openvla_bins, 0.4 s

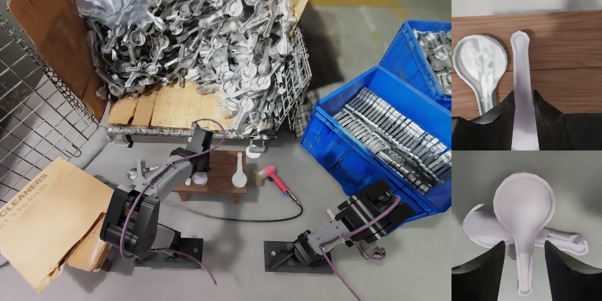R 446 297 951, 19 59 79, -88 46 -14, 43. L -94 57 929, 2 -4 100, 100 4 -2, 21. Camera 1006, 0 -51 -86

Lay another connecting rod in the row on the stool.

127 129 128 128 128 128 126 128 128 128 128 128 128 0
